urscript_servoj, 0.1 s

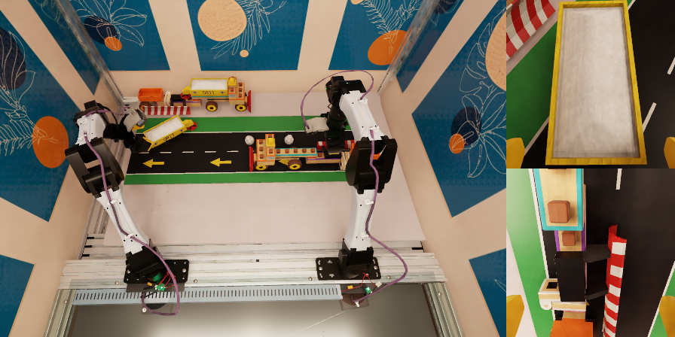R joints 4 125 120 -84 1 -88, 427 -283 121, 1 -2 -100, 100 3 1, 93. L joints 25 137 116 -61 47 80, 492 404 75, 39 -62 -68, -85 -53 0, 92. Camera -166 -1 943, 50 -1 -87, -1 -100 0
servoj([0.0614, 2.1883, 2.1029, -1.4626, 0.0144, -1.5405]) # right
rq_move(1) # right
servoj([0.4358, 2.3834, 2.0240, -1.0724, 0.8165, 1.3895]) # left
rq_move(3) # left

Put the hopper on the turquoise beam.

servoj([0.0615, 2.1953, 2.1028, -1.4624, 0.0123, -1.5414]) # right
rq_move(0) # right
servoj([0.4332, 2.3766, 2.0191, -1.0698, 0.8277, 1.3868]) # left
rq_move(0) # left
